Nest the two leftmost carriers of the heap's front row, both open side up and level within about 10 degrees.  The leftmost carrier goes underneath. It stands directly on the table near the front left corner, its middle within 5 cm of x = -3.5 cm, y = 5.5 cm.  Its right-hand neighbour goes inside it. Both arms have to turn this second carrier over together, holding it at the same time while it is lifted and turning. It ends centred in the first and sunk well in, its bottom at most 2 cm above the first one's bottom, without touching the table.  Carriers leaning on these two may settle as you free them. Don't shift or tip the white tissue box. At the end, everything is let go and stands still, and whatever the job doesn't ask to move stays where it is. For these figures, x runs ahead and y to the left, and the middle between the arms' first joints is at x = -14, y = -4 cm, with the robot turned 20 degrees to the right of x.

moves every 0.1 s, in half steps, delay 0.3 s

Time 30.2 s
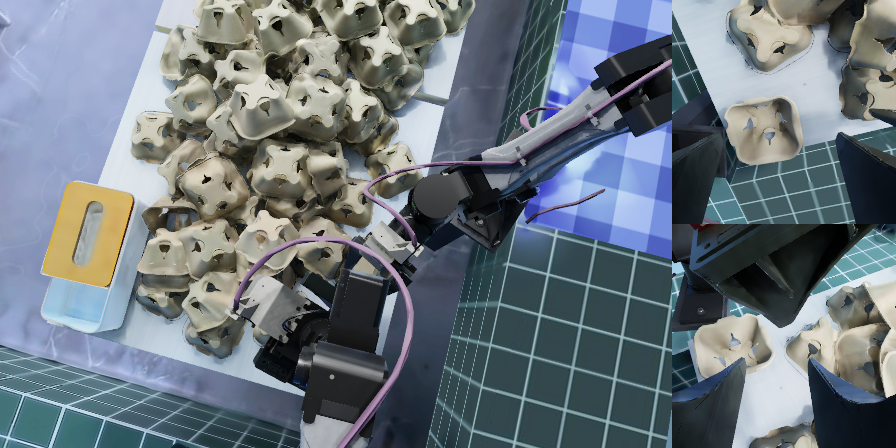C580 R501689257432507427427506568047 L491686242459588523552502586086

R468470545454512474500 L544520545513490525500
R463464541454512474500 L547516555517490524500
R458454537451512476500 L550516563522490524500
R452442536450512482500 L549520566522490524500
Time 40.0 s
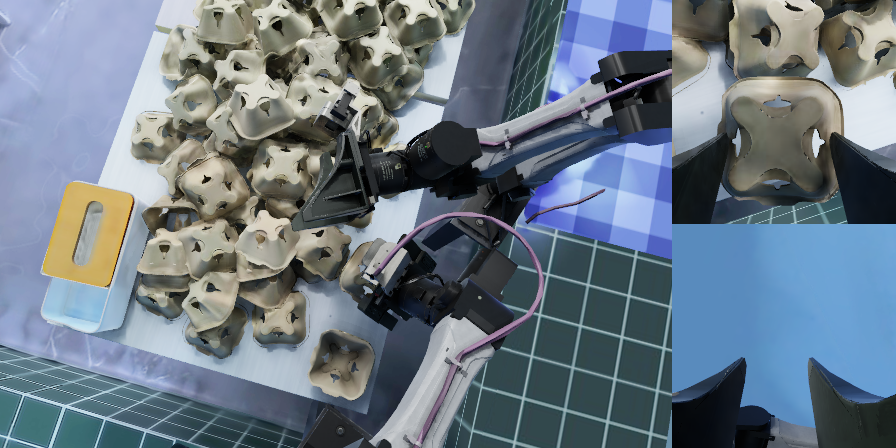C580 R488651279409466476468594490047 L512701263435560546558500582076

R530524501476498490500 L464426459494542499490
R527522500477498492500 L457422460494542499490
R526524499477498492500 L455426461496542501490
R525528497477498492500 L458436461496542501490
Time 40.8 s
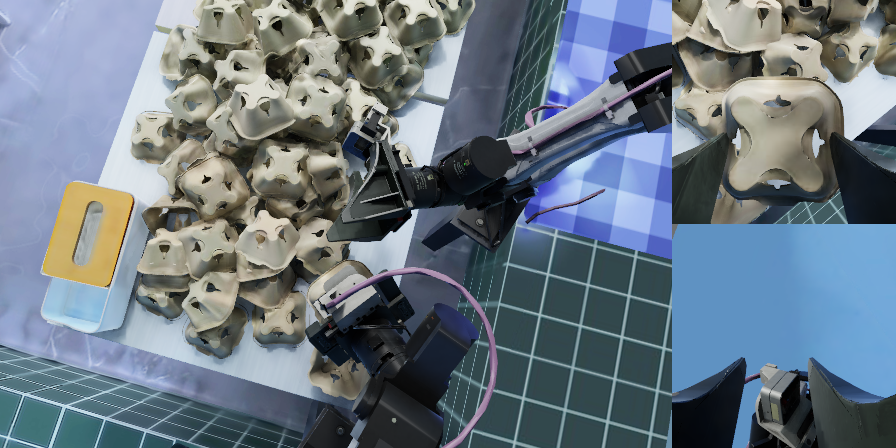C580 R498647276411459482466588467047 L499678254456559568582495557076

R518532487477498489500 L484440474506554505490
R511534492484498487500 L495452479506546505490
R504540492485498486500 L502446482512548506490
R504540488486498483500 L505438487516552506490
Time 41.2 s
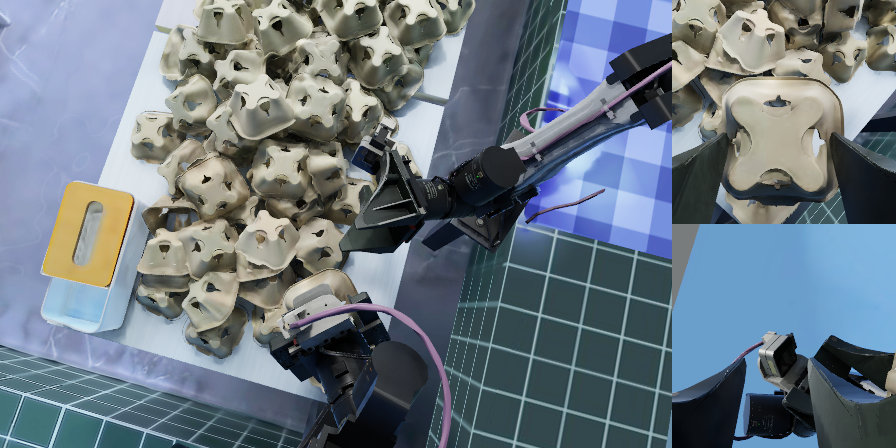C580 R503646273411457484468584456047 L491668251468556577591494542076

R505540479484496484500 L504424485522556507490
R502538482484496484500 L512414486527562510490
R492536486487498485500 L524410493530564511490
R490530490488498486500 L533406494533566511490
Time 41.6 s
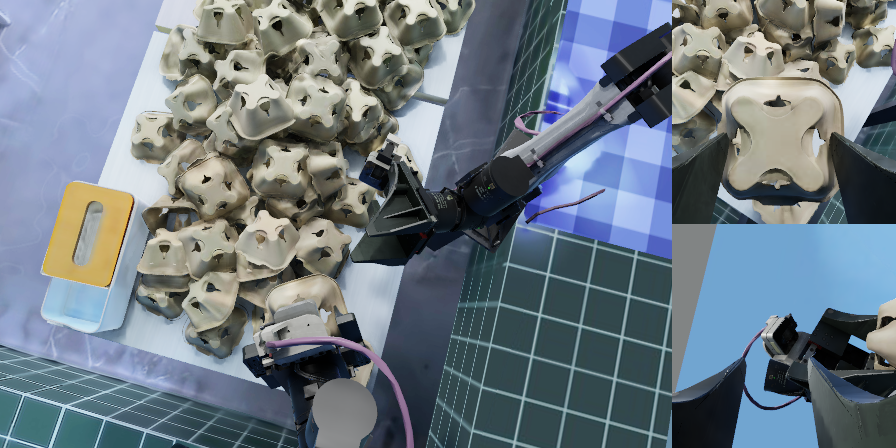C580 R505646270411457486470580447047 L486660248479550584596495527076

R491522494490500490500 L540420494529556509490
R488514494493500493500 L544422493529554509490
R485508493494500495500 L543422494530550508490
R484506492495498496500 L537418493530544508490
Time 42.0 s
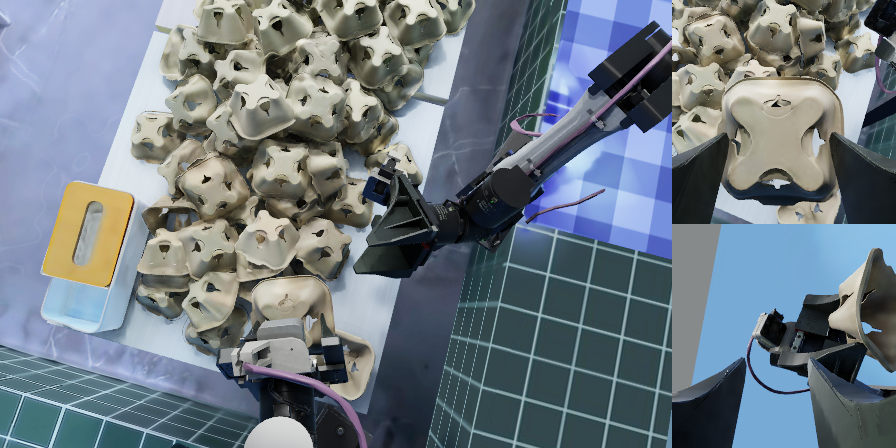C580 R505648268409461487475578442047 L484653249495541591600498506076

R487508492495498496500 L539428492526540506490
R487510492 L537434493523536505490
R485508493 L534438493523534505490
R485508493 L533438494523534505490
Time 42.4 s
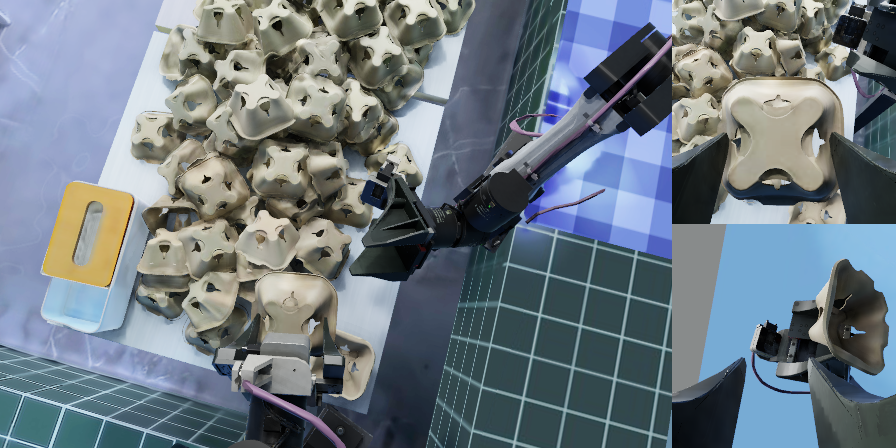C580 R503647267408461489475576441047 L486647249508534594600501491076

R485508496 L531438495523532505490
R482512496 L532438497522532507490
R484512494 L533444494521530505490
R485514493 L530450491518524504490
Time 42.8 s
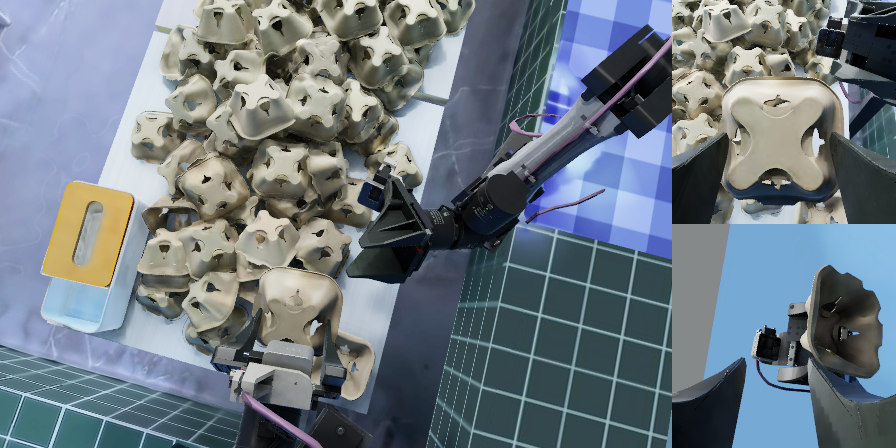C580 R503646267409461490474575439047 L486644250516528594598503482076

R488516496 L528454488515520504490
R488518496 L525458487514516502490
R488518496 L521458488514512502490
R488518496 L521458488512512504490
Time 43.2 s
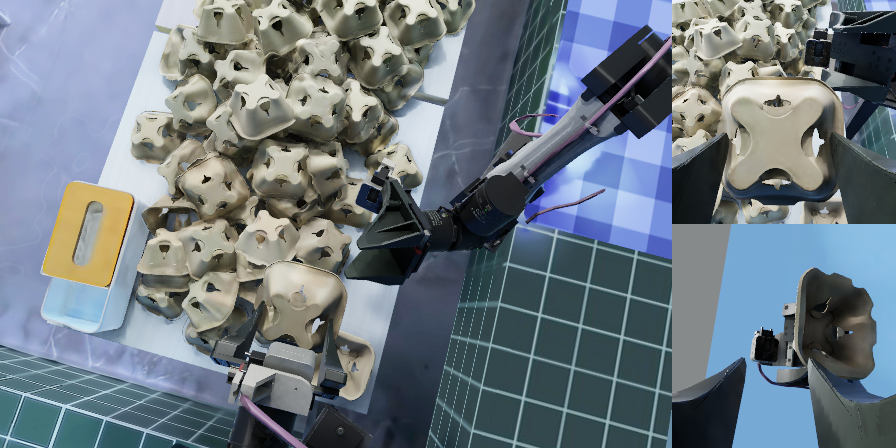C580 R502645266409461490475575439047 L488642251523526594597504475076

R488518496 L519458489512512504490
R488516496 L519458489512510504490
R490516497 L519460489512510504490
R492512496 L519460489512510504490
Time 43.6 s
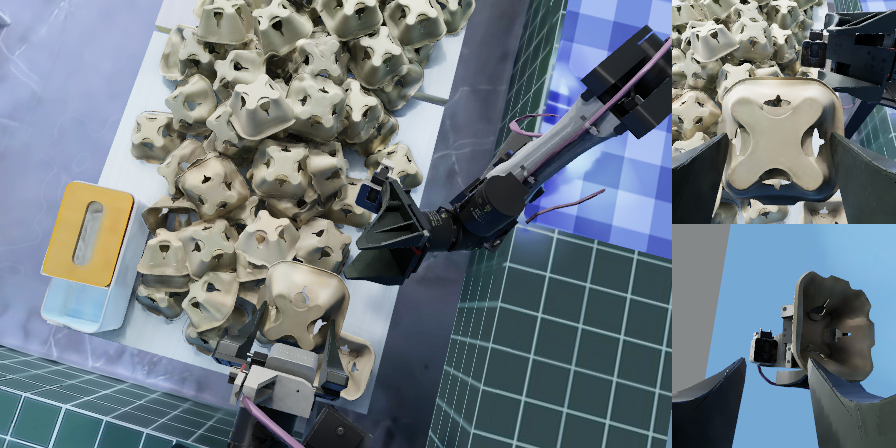C580 R502646266409461490475575439047 L488642251524525594597505474076

R495510496 L518460487512510504490
R495510496 L519460489512510504490
R495510496 L521460488512510504490
R495510496 L519460489511510502490
R495510496 L518460487511510502490
R495510496 L521460488511510502490
R498508497 L521462488511510502490
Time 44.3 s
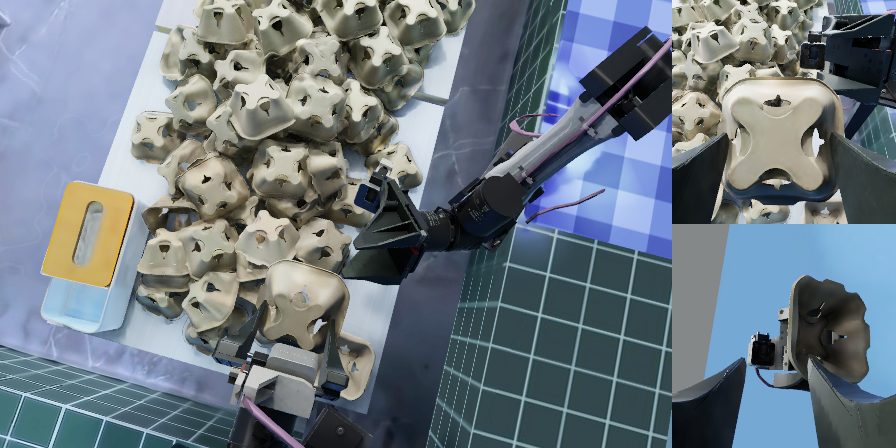C580 R501646267408462490475575439047 L488642251524525594596505474076

R499506498 L520462486511510502490
R499504498 L520462486511510502490
R499504498 L520462486511510502490
L521462488511510502490
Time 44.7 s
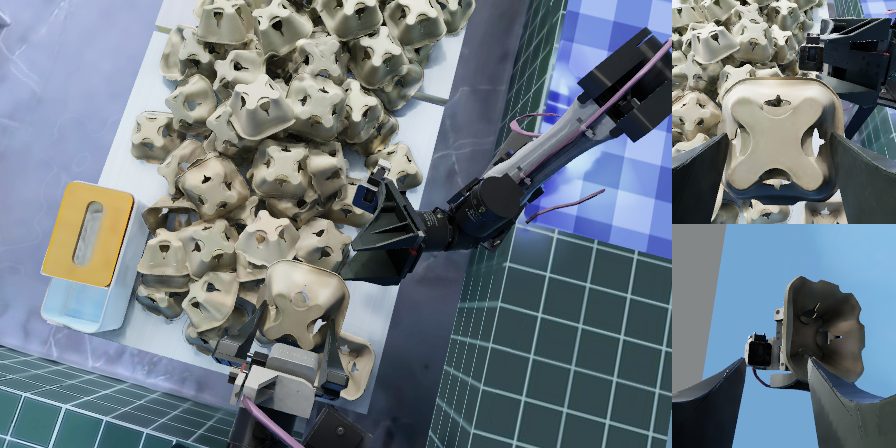C580 R501647266408462489476576439047 L488642251524525594596505474076

L521462488511510502490
L518468487511510502490
L516472488508510501490
L516472488508508501490
L515474490508508501490
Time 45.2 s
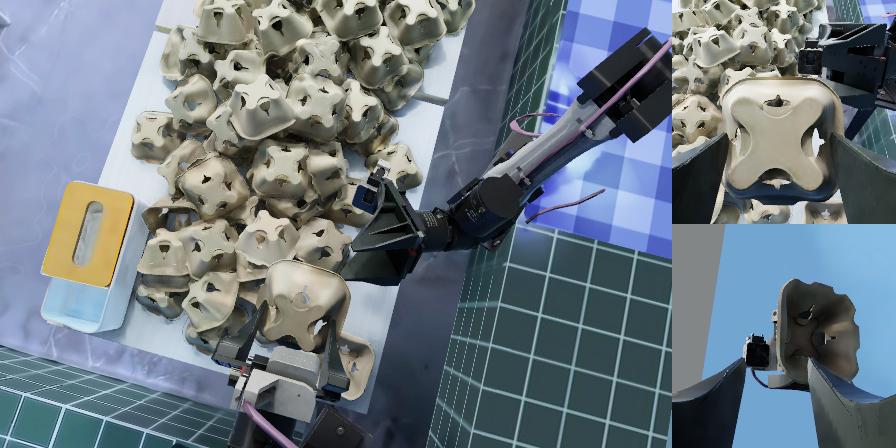C580 R501647266408462489476576439047 L488640251525524594596505473076

L515474490508506501490
L515474490508506501490
R483492493498498501500 L513474491508506501490
R465482486496496501500 L513474491508506501490
R471482486496496501500 L515476490508506501490
R473474483496494501500 L515476490508506501490
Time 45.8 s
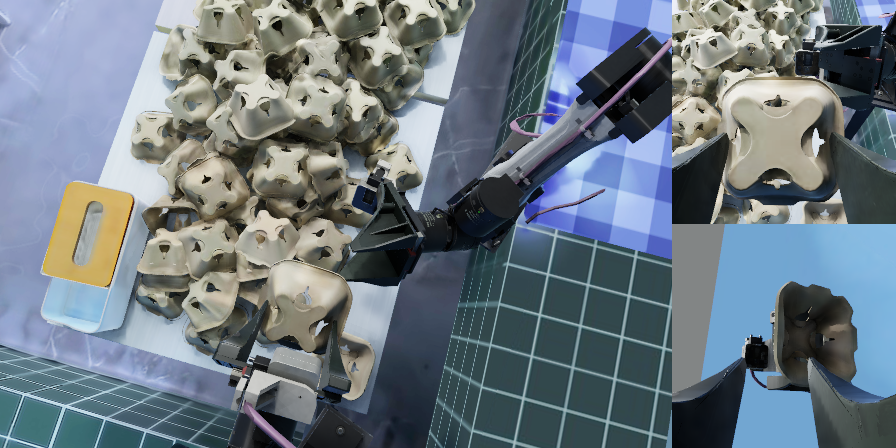C580 R500648266408463488477576439047 L489640251525524594596505473076

R468472479496494501500 L513476491508506501490
R460462472497494502500 L513476491508506501490
R462458468 L515476490508506501490
R478470479 L515474490508506501490
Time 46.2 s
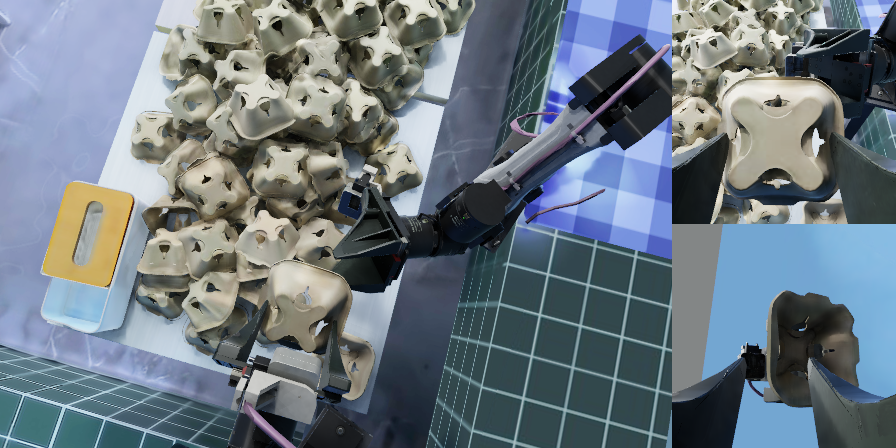C580 R494645263408463487478575438047 L489640251525524594596505473076

R491482491 L513476491508506501490
R499496498 L513474491508506501490
L515474490508506501490
L515474490508506501490
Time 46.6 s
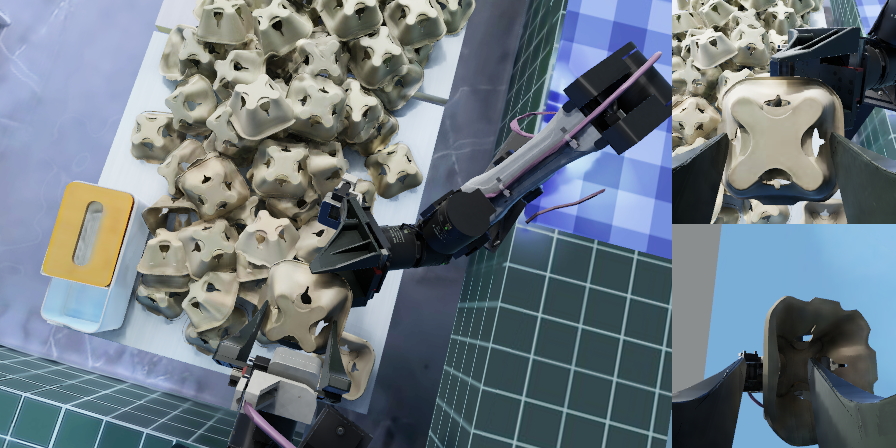C580 R489640259409462486479574437047 L489640251525524594596505473076

L515474490508506501490
L513474491508506501490
L512474489508506501490
L513478491508506501490
L513478491508506501490
L511480492506506501490
L511482492506506501490
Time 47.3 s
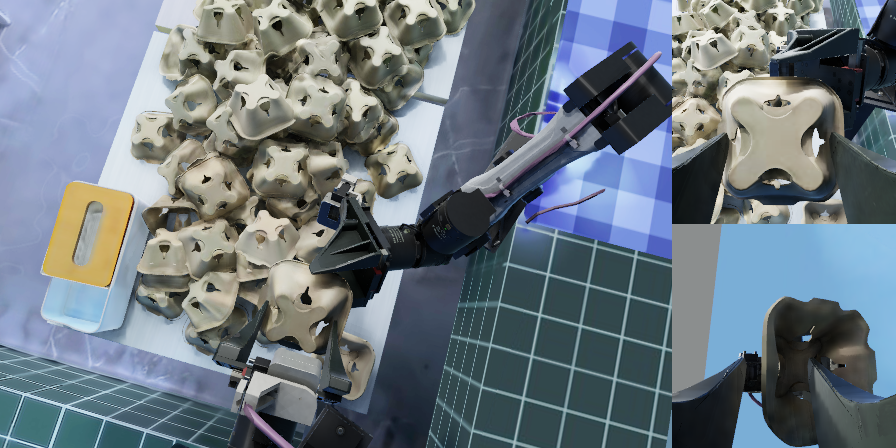C580 R489640259409462486479575437047 L489640250526523594596506472076

L513482494506506501490
L511484495506506501490
L510484493506506501490
L510484493506506501490
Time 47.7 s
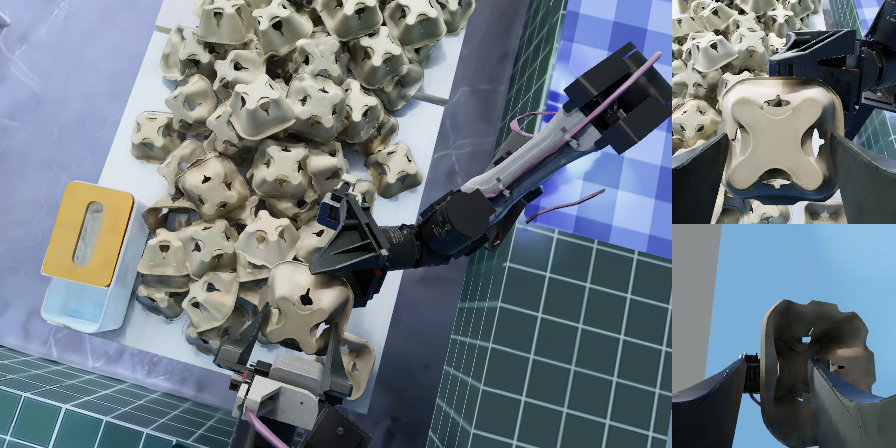C580 R489640259409462486479574437047 L489639250526523594596506472076

L510484493506506501490
L510484493506504501490
L508484494506504501490
L508484494506504501490
L508484494506504501490
L508484494506504501490
L508484494506504501490
L508484494506504501490
L507486495
L505490497
L502496499
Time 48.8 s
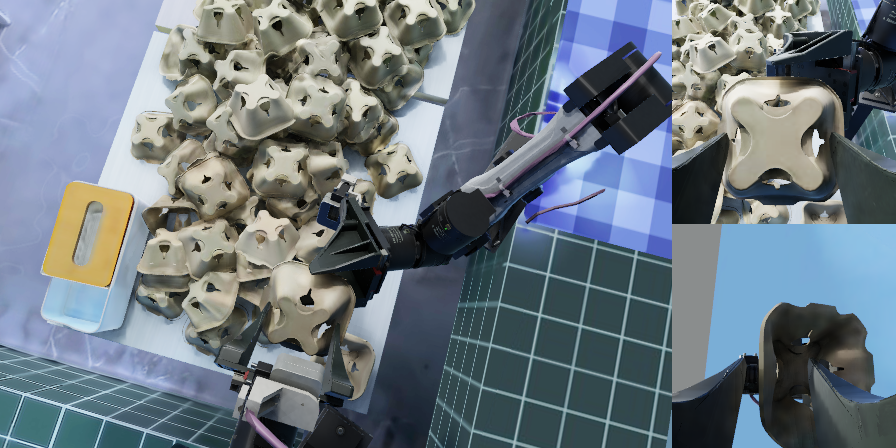C580 R489639259409462486479574437047 L490638250527522594596506471076

hold
hold
hold
R500500500500500500460
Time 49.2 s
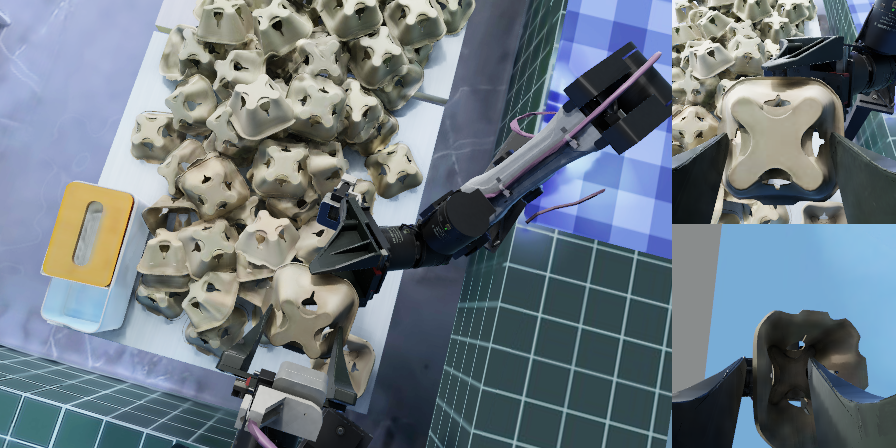C580 R489639259409462486479574437047 L490637249528521594595507470076

R500500500500500500460
R500500500500500500471
R502504496502500499493
R501506494
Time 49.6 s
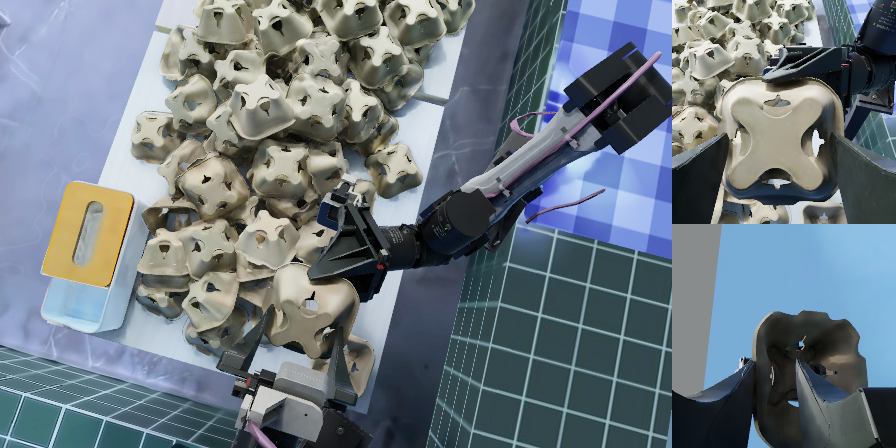C580 R489639259409461487478574436006 L490637249528521594595507471076

R500506497
R500506497
R504504495510502503498 L506500498506504505490
R510500493516504508498 L509500496514506510490
R516496488529506516498 L515502494524508517490
R520500481541508520498 L517512490529506524490
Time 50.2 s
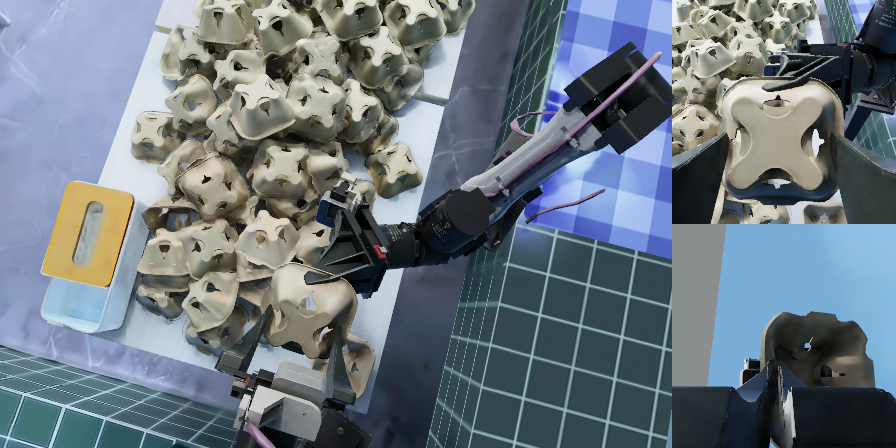C580 R489638260409460488476573436002 L490636249528519594595508470076

R524502475548508522498 L518518487530506528490
R523506474551508523498 L516522488530504528490
R523506477552510522498 L517518490531504530490
R524506475553510523498 L517520493531504530490
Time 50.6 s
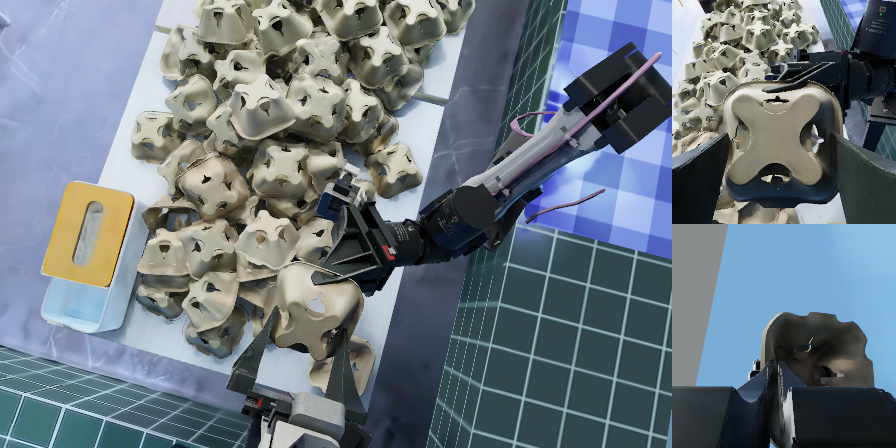C580 R492634258414452485467577446002 L493633247530504595592523470074

R524506475556510524498 L517518493532504528490
R524506475556510524498 L517518493534502530490
R525506473556508524498 L517518493534500530490
R525502473556508524498 L514516492534498530490
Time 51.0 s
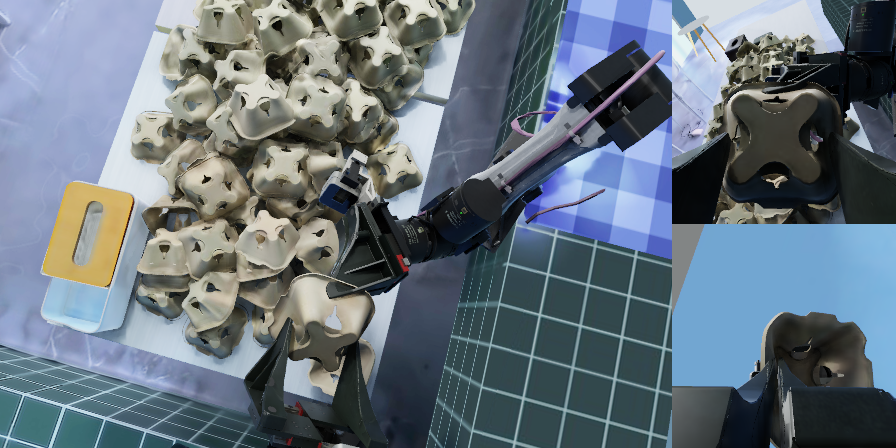C580 R496630255420444476454581464002 L496632245534487593587543474074

R524500471555506525498 L514512492535498529490
R525498470554506528498 L514510492535496529490
R524500468554504528499 L514510492535496529490
R523500467554504528498 L514508492535494529490
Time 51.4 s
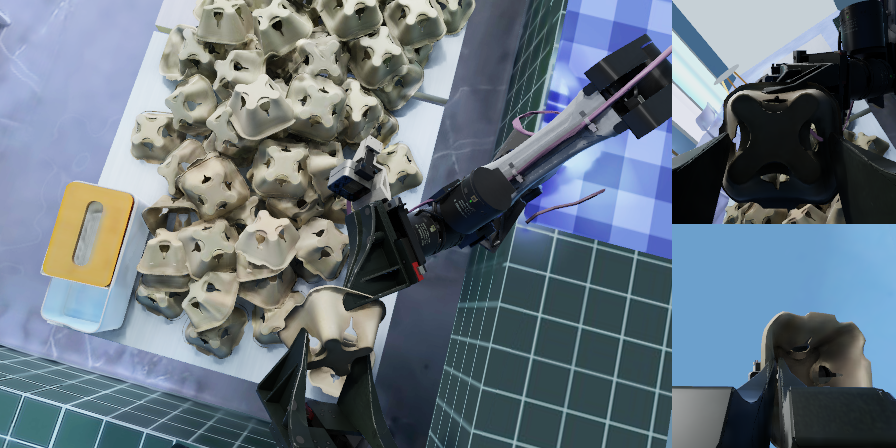C580 R500627252427441465442580485002 L500631242539472588579559484074

R523502467553504526498 L514508492535492529490
R523504467554504528498 L514510492537492528490
R523506467554502528499 L513510494537490528490
R520508466554502528499 L514508492535490529490
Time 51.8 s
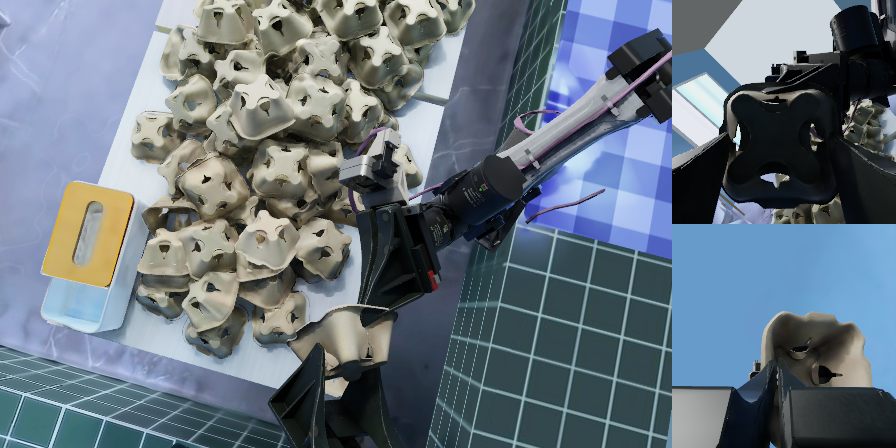C580 R505623248436441451431572503002 L504629239545458579570572499074

R522508465552502529499 L514508492535490529490
R522510465552500529499 L516508491535490529490
R523510467551500530499 L516506491536490531490
R524508468549500531499 L519502492536490531490
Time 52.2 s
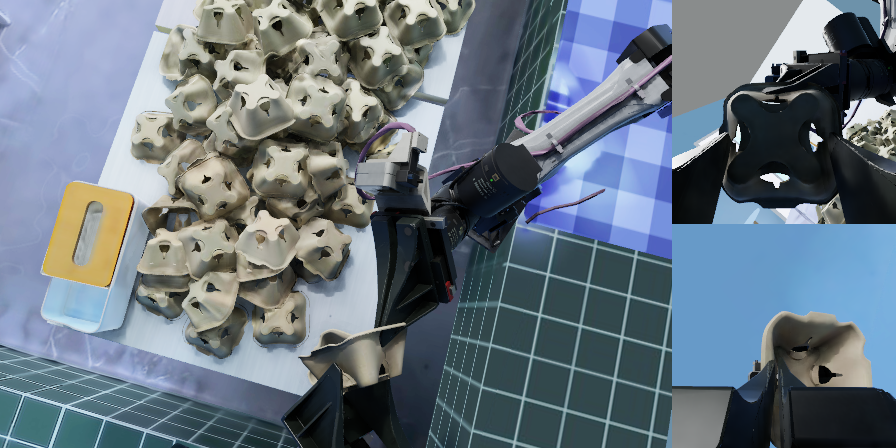C580 R509619243444447437422559519002 L507627236550447568559578518074

R526508467549498531499 L522502489536488531490
R524510465548498532499 L521502488538488529490
R524512465548498532499 L520500486539488531490
R524512465546496534499 L520500486539488531490
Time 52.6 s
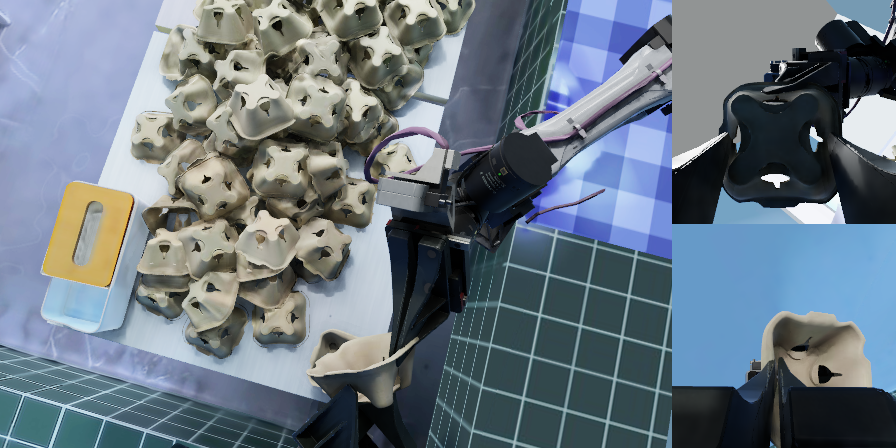C580 R513616239453456424414542529002 L510625233556440558547580537073

R523512467546496534499 L521498485538488532490
R520514466544496535499 L520498483538486532490
R519514464544496535499 L519496482539486531490
R517512466543496536499 L516496481539486531490
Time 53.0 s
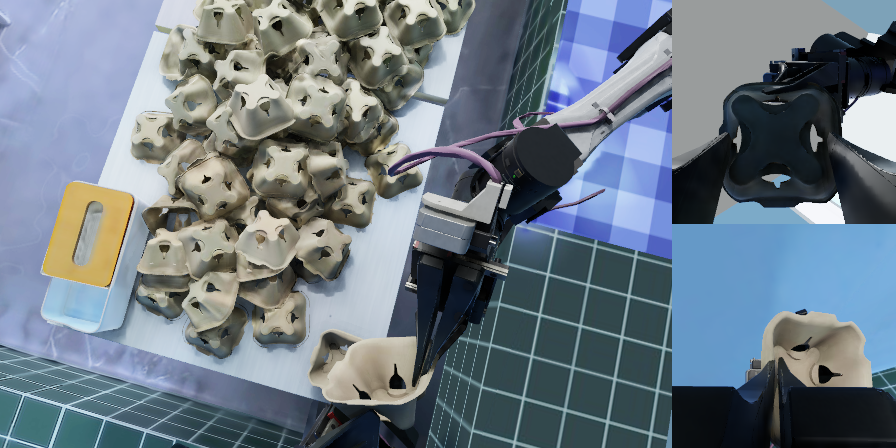C580 R518614234462469413408521533002 L513623230563438546534576556073

R516512467541494537499 L516494481538484529490
R514512468541494537499 L516492481538484529490
R514510468539494538499 L516486481541484530490
R514506471538494539499 L516482481539486531490
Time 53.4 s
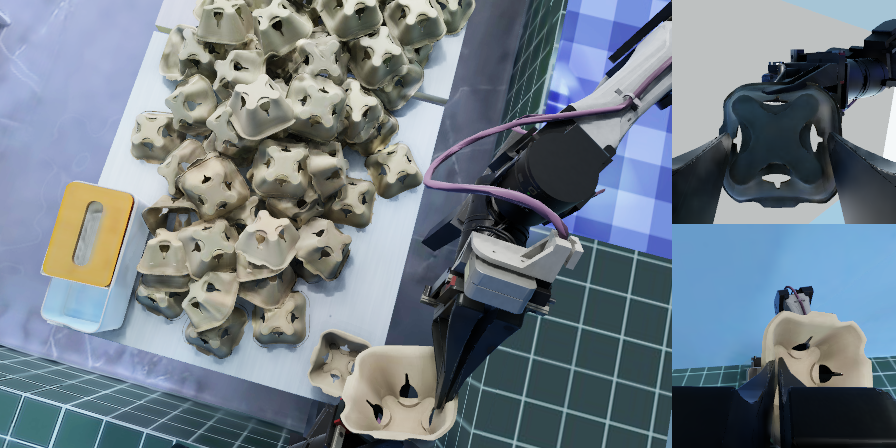C580 R523613228471484406404499530002 L517622227572440536519566572073

R515504472536494541499 L518478480539486531490
R514504471535494542499 L518478480539486531490
R503506480525498531499 L511482485528490519490
R494506487513502522499 L504486492517492510490
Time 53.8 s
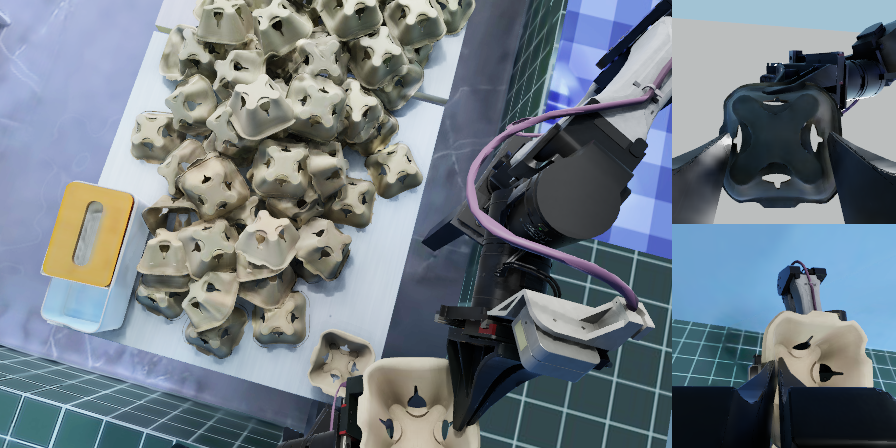C580 R527613224479501402405478520002 L520621224580447529504552585073

R487506495506506513499 L498488497510494503514
R484506499504508509499 L496486498507496500514
R483506500503508508499 L496488501505496497513
R486504500501508504499 L493492507501496494500
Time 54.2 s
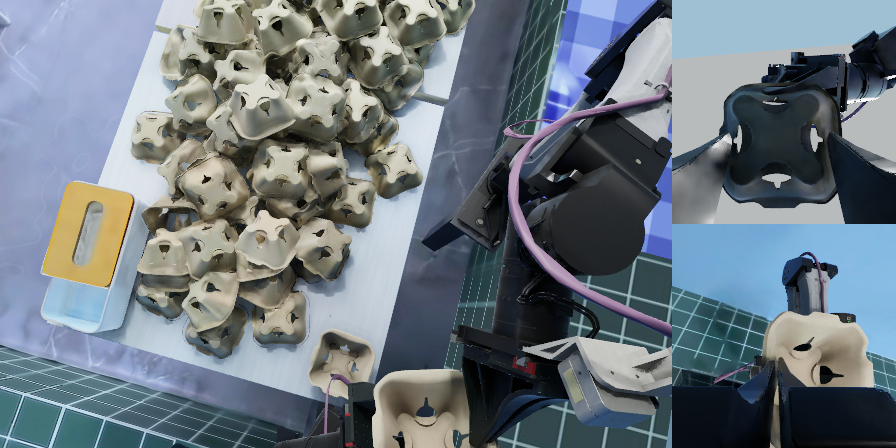C580 R530613221484508402407466513002 L522620221584452525497542591079

R487504499501508504499 L493492507499496496500
R488504501502508503499 L491492509498496494500
R488504501502508503499 L493492507498496494500
R503484508499510506499 L498492504498498494500
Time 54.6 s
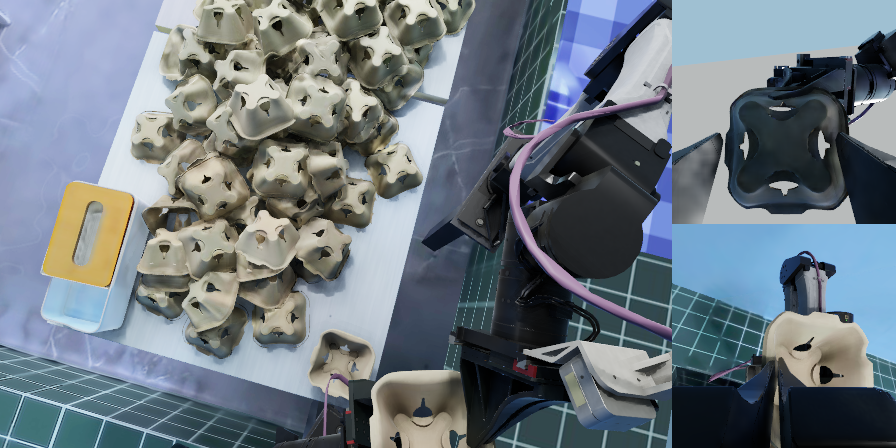C580 R530613221483509402407464513002 L522619221585452524496540592086

R518464514497512507499 L502492499499500496500
R542454529496512508499 L482498506495492486500
R557450543494512512499 L462508515487482478500
R546458544494512512499 L459514522483482476500
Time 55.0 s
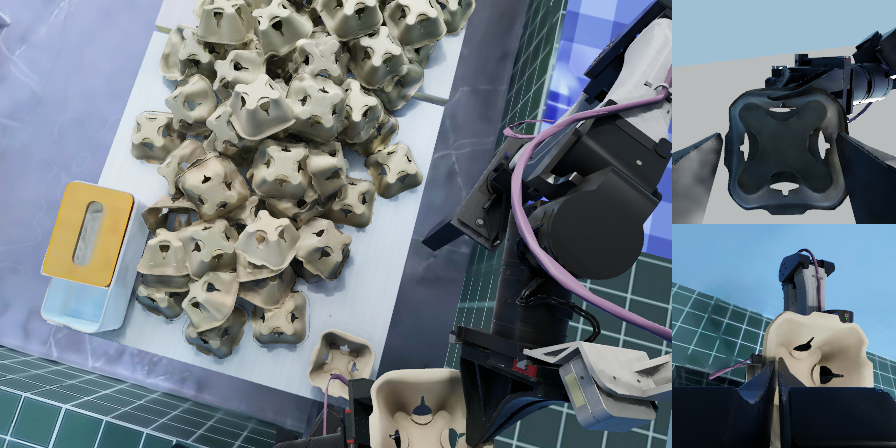C580 R531613222482510402408464513002 L523619221585453525495540592086

R530482550496516512499 L440526533477476467500
R516510550500518510499 L423540547468472462500
R502550548509520506499 L412548553460470455500
R489576543514520502499 L409546552460472450500
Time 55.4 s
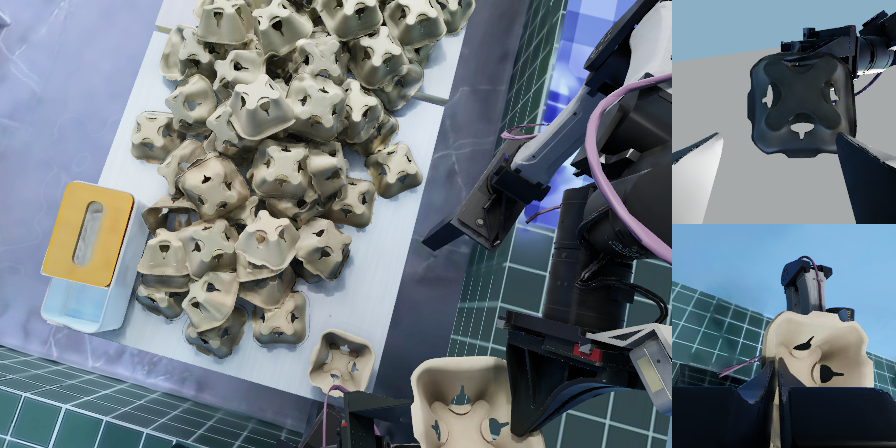C580 R540607227479507402410461516002 L518620219579448531491541591086

R485568528512518504499 L425534543468480459500
R476572522513516501499 L430526543472482461500
R472576522511518502499 L431526544471484459500
R469584522513518501499 L427526542473484458500
